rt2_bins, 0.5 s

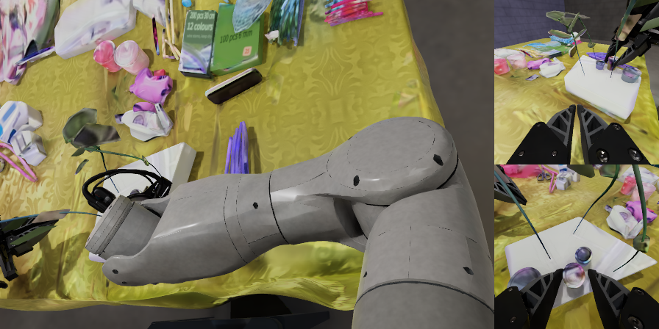R 334 218 74, 41 53 -74, 79 -62 0, 38. L 338 421 84, 45 -76 -47, -86 -51 0, 3. Camera 116 -227 704, 38 34 -86, -3 -93 -37

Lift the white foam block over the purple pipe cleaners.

0 116 113 131 128 128 129 128 144 121 119 131 131 101 250
